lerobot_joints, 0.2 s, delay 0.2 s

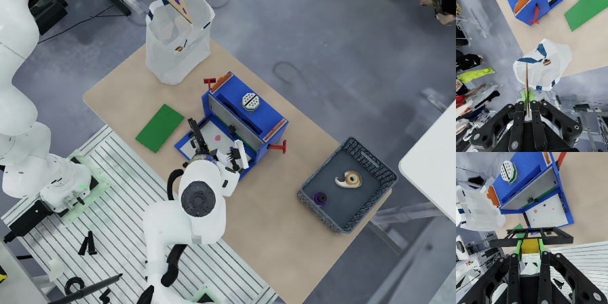R joints 44 -24 -1 -134 1 142 67, 406 -34 300, 41 36 -84, -30 -81 -50, 35. L joints -47 7 56 -78 -15 106 123, 670 415 435, 41 -9 -91, -81 43 -41, 6. Camera 255 -259 1183, 21 20 -96, 68 -73 0
{"right_j1.pos": 44.5, "right_j2.pos": -24.0, "right_j3.pos": -1.3, "right_j4.pos": -133.8, "right_j5.pos": 0.5, "right_j6.pos": 141.9, "right_j7.pos": 67.3, "right_grip.pos": 44, "left_j1.pos": -47.3, "left_j2.pos": 7.5, "left_j3.pos": 56.0, "left_j4.pos": -78.3, "left_j5.pos": -14.6, "left_j6.pos": 106.1, "left_j7.pos": 123.4, "left_grip.pos": 8}

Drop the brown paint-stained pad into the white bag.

{"right_j1.pos": 44.5, "right_j2.pos": -24.0, "right_j3.pos": -1.3, "right_j4.pos": -133.8, "right_j5.pos": 0.5, "right_j6.pos": 141.9, "right_j7.pos": 67.3, "right_grip.pos": 0, "left_j1.pos": -47.5, "left_j2.pos": 7.3, "left_j3.pos": 56.0, "left_j4.pos": -78.6, "left_j5.pos": -14.4, "left_j6.pos": 106.4, "left_j7.pos": 123.2, "left_grip.pos": 6}
